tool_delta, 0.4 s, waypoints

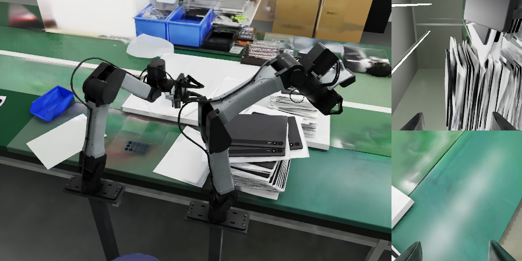R 406 631 862, 71 66 25, 33 0 -94, 45. L 17 780 1154, 95 0 -30, -1 100 -2, 46. Camera 1007, 0 64 76, 100 0 0

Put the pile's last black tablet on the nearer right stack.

done
